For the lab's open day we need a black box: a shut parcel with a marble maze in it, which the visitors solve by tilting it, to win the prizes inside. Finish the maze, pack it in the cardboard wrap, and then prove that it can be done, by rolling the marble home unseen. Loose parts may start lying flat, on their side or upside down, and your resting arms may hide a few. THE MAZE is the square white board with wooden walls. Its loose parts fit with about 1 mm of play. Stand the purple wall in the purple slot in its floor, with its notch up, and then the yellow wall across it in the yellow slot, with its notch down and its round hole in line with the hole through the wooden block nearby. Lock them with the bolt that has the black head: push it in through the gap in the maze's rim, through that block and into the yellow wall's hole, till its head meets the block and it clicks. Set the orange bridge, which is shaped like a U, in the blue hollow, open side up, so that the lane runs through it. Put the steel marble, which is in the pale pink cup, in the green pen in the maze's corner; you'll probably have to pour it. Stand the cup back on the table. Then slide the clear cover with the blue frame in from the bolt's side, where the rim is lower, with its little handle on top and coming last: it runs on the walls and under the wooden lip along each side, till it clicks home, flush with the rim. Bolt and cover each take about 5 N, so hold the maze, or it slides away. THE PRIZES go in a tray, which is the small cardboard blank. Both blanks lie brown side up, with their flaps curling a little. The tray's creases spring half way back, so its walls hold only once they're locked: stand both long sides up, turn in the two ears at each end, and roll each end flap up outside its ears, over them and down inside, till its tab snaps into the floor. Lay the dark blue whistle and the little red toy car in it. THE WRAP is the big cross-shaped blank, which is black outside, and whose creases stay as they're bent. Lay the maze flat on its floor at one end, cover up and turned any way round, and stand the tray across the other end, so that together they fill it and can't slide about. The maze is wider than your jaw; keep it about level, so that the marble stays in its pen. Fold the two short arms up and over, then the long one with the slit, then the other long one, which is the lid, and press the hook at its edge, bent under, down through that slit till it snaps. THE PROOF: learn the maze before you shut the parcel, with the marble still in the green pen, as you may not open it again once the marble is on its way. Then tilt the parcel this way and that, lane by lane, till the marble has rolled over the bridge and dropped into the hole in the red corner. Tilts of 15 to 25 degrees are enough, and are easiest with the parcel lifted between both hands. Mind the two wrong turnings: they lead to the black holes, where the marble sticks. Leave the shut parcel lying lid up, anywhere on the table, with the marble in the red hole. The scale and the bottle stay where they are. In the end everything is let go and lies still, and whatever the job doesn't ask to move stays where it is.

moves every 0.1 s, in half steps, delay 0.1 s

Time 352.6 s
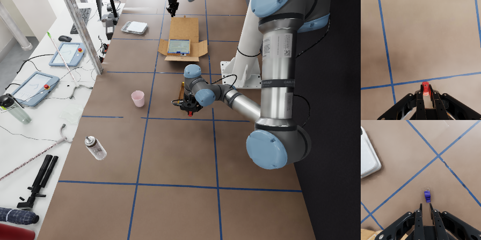C555 R483738689501600500566500575023 L512738426500600500402500518020

R506496510
R502496506
R502496504
hold
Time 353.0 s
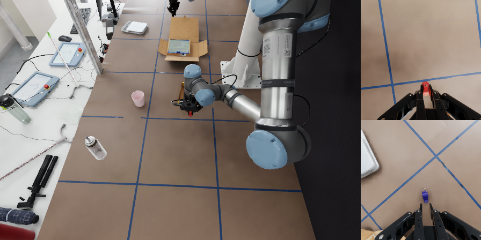C555 R484738690500600500566500575023 L512738426500600500402500518020

hold
hold
hold
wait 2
R496514500502496500521
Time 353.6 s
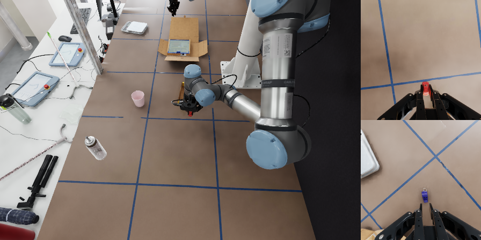C555 R484737691500600500566500575023 L512738426500600500402500518020

R494524504500490500521
R492532506500486500521
R492536506500484500521
R492536506500482500513
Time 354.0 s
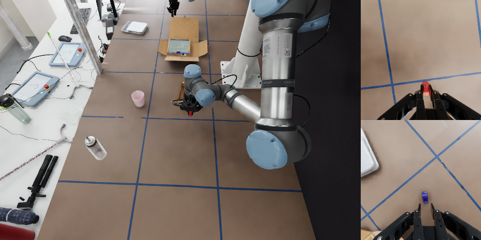C555 R484739691500600500564500577037 L512738426500600500402500518020

R492534506500484500500
R494528504500486500500
R496526504500490500500
R496524502500492500500
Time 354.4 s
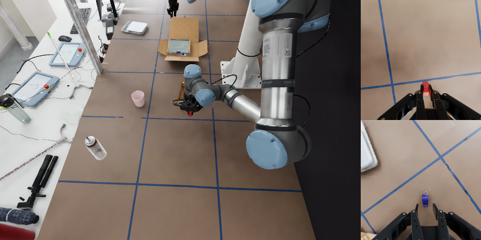C555 R483743692500600500559500581044 L512738426500600500402500518020

R498524502500494500500
R498522500500494500500
R498522500
R498520500
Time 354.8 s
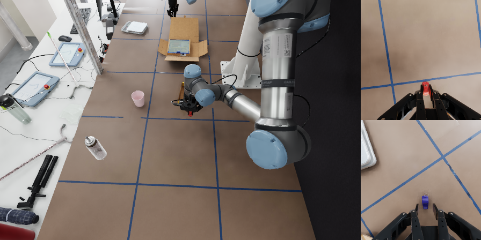C555 R482745692500600500557500582044 L512738426500600500402500518020

R498518500500496500500
R498518500
R498514500500496500500
R498514500
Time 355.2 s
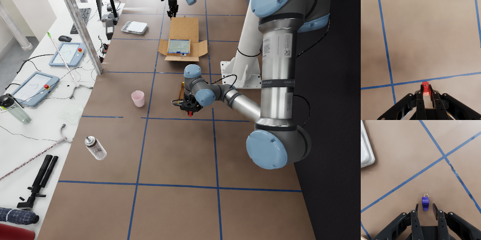C555 R482747693500600500556500583044 L512738426500600500402500518020

R500512500
R500512500
R500512500
R500512498
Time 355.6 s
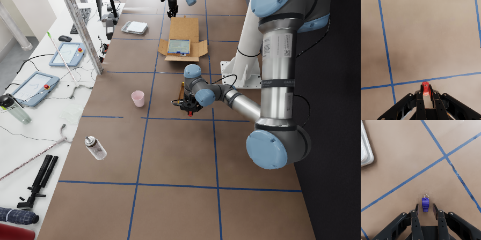C555 R482749693500600500555500584044 L512738426500600500402500518020

R500512498
R500512498
R500510498
R500510500
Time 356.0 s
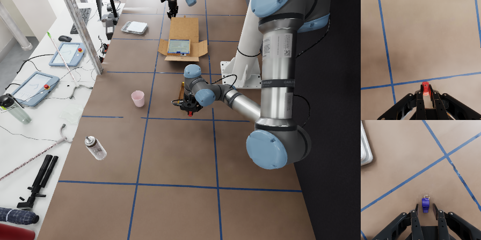C555 R482750693500600500555500584044 L512738426500600500402500518020

R500510500
R500510500
R500512498
R500510498
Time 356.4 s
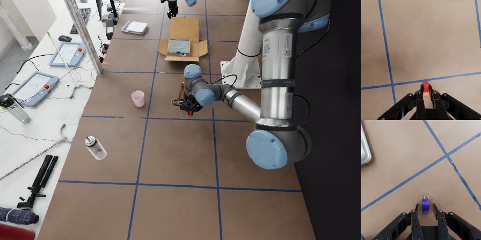C555 R482751693500600500555500584044 L512738426500600500402500518020

R500508498
R500506498
hold
hold
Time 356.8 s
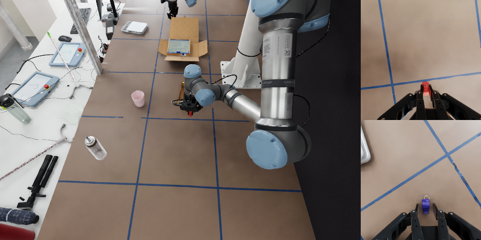C555 R482751693500600500555500584044 L512738426500600500402500518020

hold
hold
hold
R500498500500500500460
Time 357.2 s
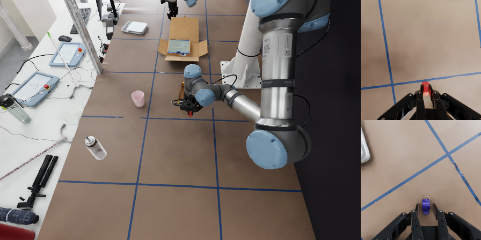C555 R482752692500600500555500584044 L512738426500600500402500518020

R500498500500500500460
R500498500500500500460
hold
R500498500500500500464
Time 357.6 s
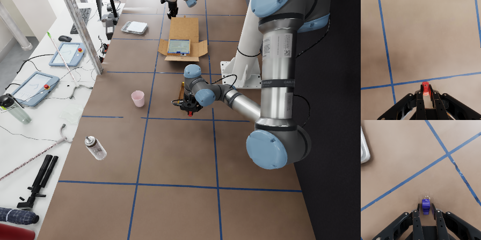C555 R482752692500600500555500584028 L512738426500600500402500518020

R500498500500500500478
R500498502500500500478
R500500502500500500478
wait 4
R500488500
R500476500
R500466500
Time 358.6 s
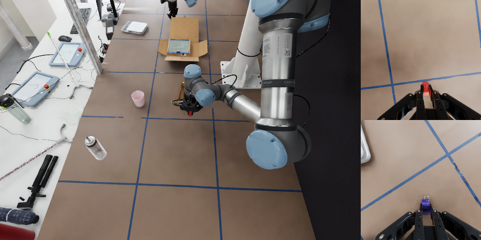C555 R482751692500600500555500584022 L512738426500600500402500518020

R500456498
R500452500
R500450500
R500450500
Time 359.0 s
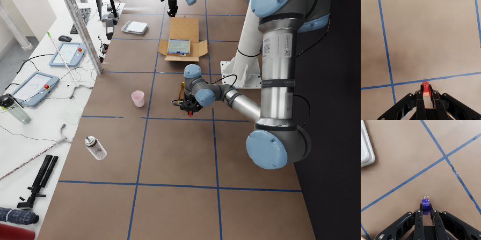C555 R482747693500600500555500584022 L512738426500600500402500518020

R500456498
R500468498
R500478498
R500488498
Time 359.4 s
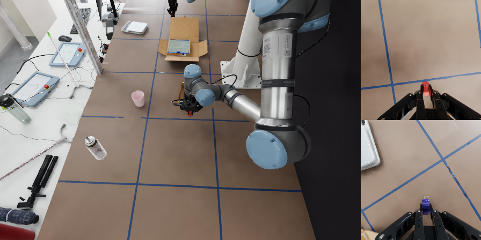C555 R482742693500600500555500584022 L512738426500600500402500518020

R500494498
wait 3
R490490492500498500490
R459468474500492500490
R418430447502484500490
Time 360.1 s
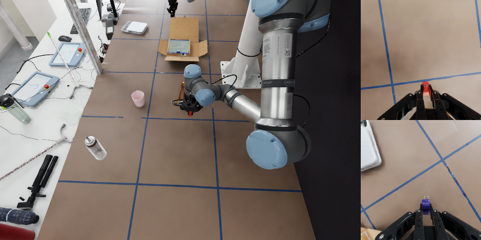C555 R482740692500600500555500584022 L512738426500600500402500518020

R374384415502476500490
R343338388502468500490
R370360407500474500490
R366330397500470500490
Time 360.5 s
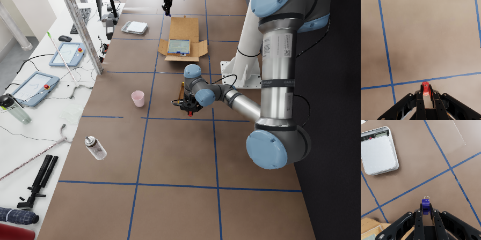C555 R469729684501600501547499588022 L512738426500600500402500518020

R374310393498470500490
R402344416500476500490
R408330414498474500490
R425340421500476502490
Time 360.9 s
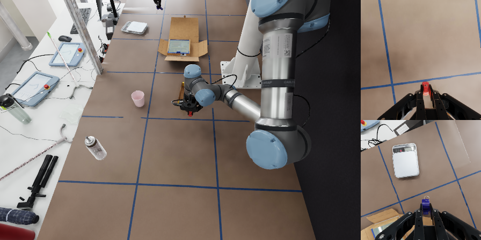C555 R454709672501600500537499593022 L512738426500600500402500518020

R439362434500480502490
R458400452500486502490
R475436471500492500490
R487466485
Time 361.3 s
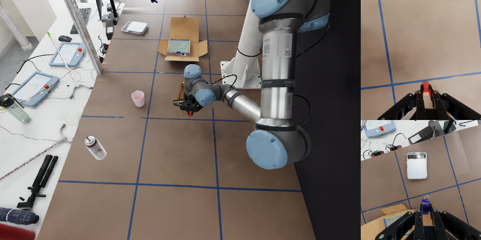C555 R447693665500600500529500596022 L512738426500600500402500518020

R494482492
R496492494
R496496496
R498498498
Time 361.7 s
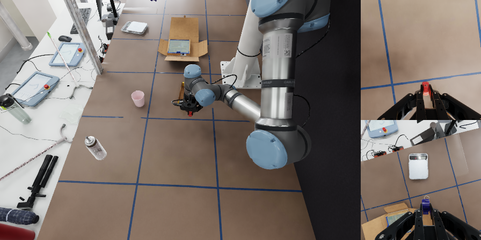C555 R446690663501600500528499596022 L512738426500600500402500518020

hold
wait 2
R495508486500494500490
R486526443502480498490
R473556373506458498490
